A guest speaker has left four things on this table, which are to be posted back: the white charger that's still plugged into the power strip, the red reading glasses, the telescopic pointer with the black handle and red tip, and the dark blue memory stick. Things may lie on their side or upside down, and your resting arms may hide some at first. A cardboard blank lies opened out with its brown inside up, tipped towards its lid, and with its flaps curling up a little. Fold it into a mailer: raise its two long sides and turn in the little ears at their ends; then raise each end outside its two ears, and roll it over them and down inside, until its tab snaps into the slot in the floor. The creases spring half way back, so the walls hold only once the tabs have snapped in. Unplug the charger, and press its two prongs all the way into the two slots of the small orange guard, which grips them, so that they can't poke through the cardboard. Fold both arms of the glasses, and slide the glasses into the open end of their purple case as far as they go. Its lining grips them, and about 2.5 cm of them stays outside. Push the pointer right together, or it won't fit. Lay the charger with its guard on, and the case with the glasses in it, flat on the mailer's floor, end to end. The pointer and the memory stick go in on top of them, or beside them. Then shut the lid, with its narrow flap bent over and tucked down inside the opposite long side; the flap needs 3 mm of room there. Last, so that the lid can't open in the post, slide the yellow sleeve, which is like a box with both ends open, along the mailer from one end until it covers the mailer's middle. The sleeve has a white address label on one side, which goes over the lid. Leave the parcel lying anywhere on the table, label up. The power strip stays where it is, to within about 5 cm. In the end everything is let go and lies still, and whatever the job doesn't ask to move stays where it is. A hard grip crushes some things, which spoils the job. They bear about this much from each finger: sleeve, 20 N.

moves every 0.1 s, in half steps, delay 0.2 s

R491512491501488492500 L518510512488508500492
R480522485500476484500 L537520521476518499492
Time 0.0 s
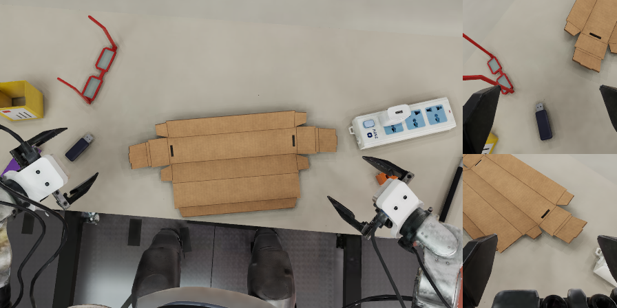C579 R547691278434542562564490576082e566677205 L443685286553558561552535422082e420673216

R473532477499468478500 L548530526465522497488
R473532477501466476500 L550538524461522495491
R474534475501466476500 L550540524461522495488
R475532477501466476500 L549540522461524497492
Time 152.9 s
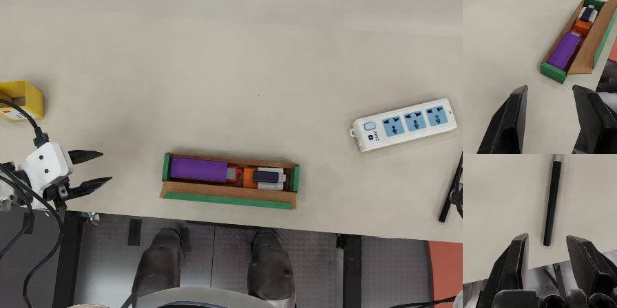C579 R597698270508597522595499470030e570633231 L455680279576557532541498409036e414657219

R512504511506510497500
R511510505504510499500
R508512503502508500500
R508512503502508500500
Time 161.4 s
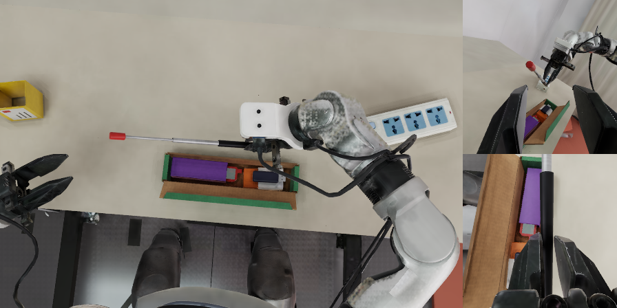C579 R507685289437578494494504600009e557639252 L446659276589487544535457417036e417667212

R468472500511484507492
R470472502511484507492
R476472503511488507492
R482470504511492507492
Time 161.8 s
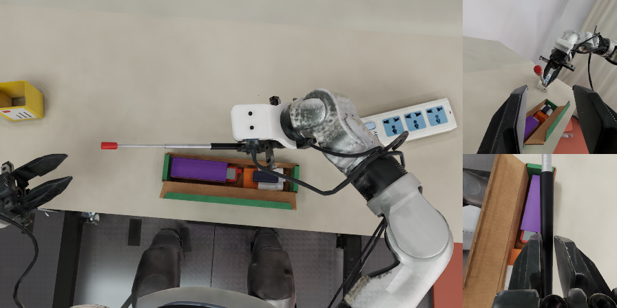C579 R504685288437577491489503599009e555640253 L446659276589487544535457417036e417667212

R484470504509494507492
R484470504509494507492
R485470506509494507492
R488478504507496505492
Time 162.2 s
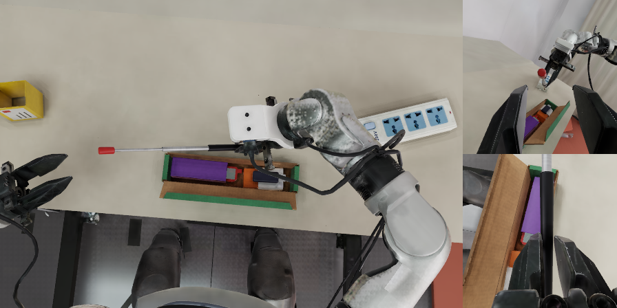C579 R503685288437577490486501599009e555640254 L446659276589488544535457417036e417667212

R494488501
R496494501
hold
hold
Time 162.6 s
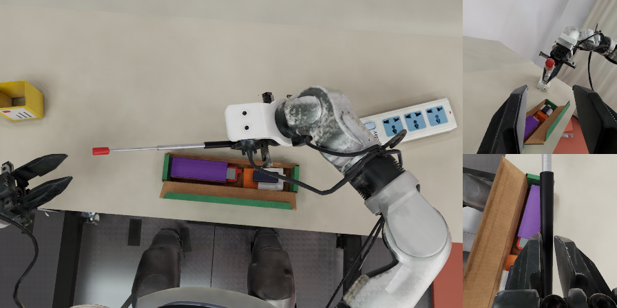C579 R501682289435576491484498599009e554639254 L446659276589488544535457417036e417667212

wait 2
L517496508
L530490512
L540488511498504500500
L529494506
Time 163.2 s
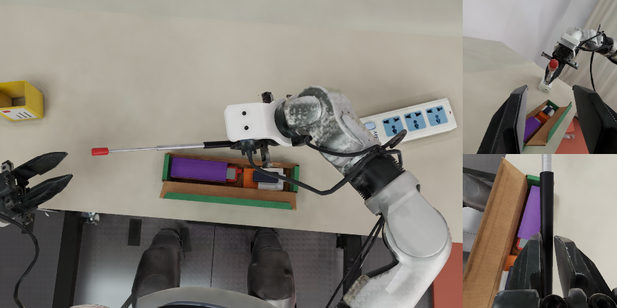C579 R501682289435576491484498599009e554639254 L446659277588488545536457417036e417667212

L525496507
L523498507
L523498505
L521498505
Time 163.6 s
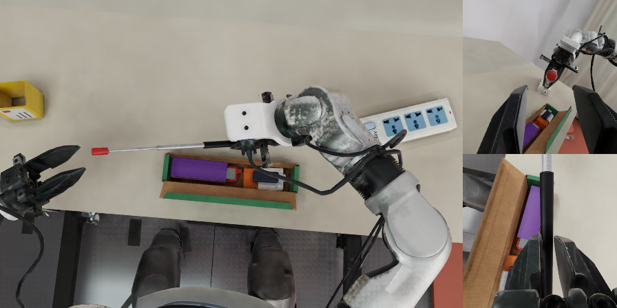C579 R501682289435576491484497599009e554639254 L451657279589488545536457417036e417667214

L521498505
L521498505
L521500503
L516500502
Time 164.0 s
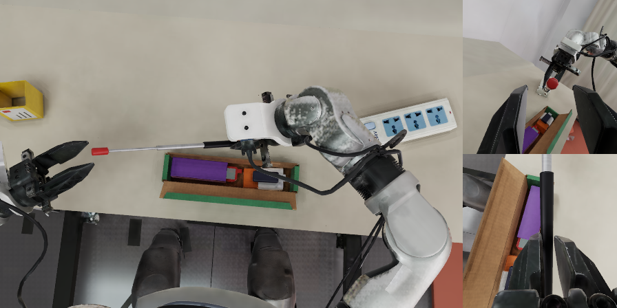C579 R501682289435576491484497599009e554639254 L454657280589488545536457417036e417668215

L510500501
L506500499
L506500497
L506500497
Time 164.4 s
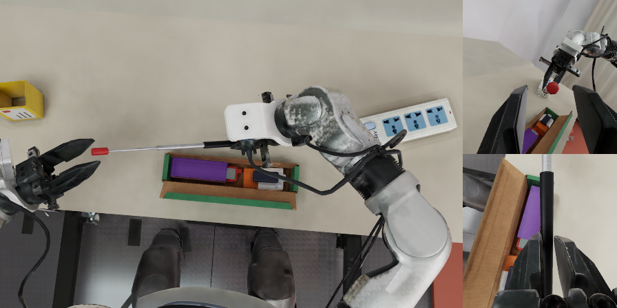C579 R501682289435576491484497599009e554639254 L456657281589488545536456417036e417668216

L506500497500504500463
L504500499500504500463
L502500500500502500478
L500500500500500500491
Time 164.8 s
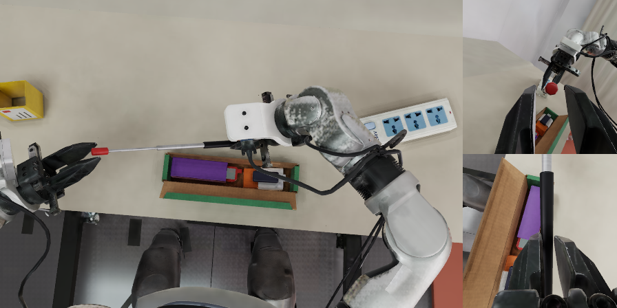C579 R501681289435576491484497599009e554639254 L456657281589489544535457417016e417668216

L500500498500500500491
L500500498500500500491
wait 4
L527512504
L552526509
L572536513
L577538514
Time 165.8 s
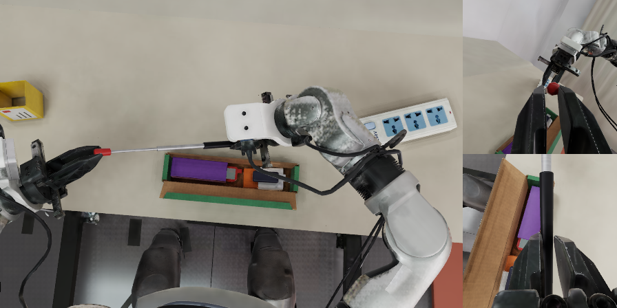C579 R501681289435576491484498599009e554639254 L459658281589488544535456417009e418669217

L579538514
L579538514
L574536510
L566532509
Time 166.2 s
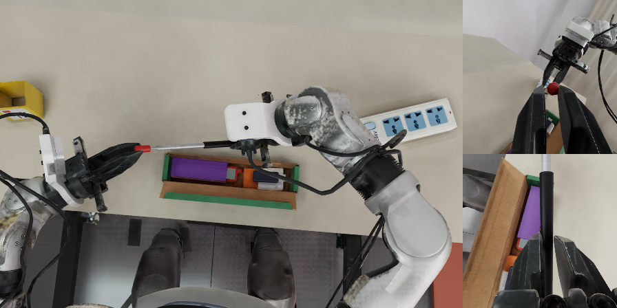C579 R501681289435576492484497599009e554639254 L471664284589488544535456417009e421676220

L553528507
L535518503
L531514502
L531514502
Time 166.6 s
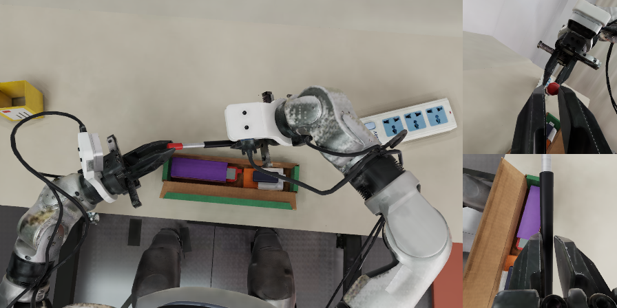C579 R501681289435576492484497599009e555639254 L481669286589488544535456417010e425681223

L531514502
L526512501
L524510501
L522510501
